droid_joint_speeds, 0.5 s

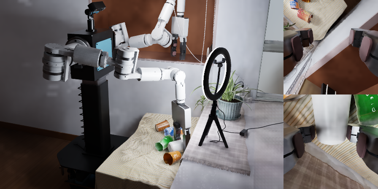R joints -12 104 2 -32 -101 -78 3, 633 -110 31, 6 6 -100, -65 76 0, 93. L joints -15 101 54 68 85 -148 15, 463 416 456, -2 -1 -100, -71 71 1, 102. Camera 935 -1682 943, -32 88 -34, 94 34 0

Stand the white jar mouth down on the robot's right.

[0.00, 0.02, 0.00, 0.03, -0.01, 0.00, -0.01, 0.70, 0.00, 0.00, 0.00, 0.00, 0.00, 0.00, 0.00, 0.00]
